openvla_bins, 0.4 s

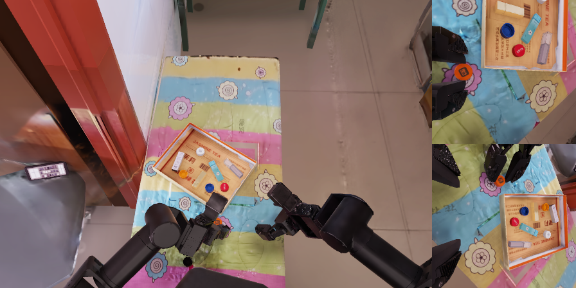R 152 221 1193, -45 8 89, 62 -69 38, 82. L 2 262 1254, 27 5 96, 84 48 -26, 29. Camera 1267, 0 -48 -88

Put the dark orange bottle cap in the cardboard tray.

127 128 128 128 127 128 255 108 70 135 128 113 99 0
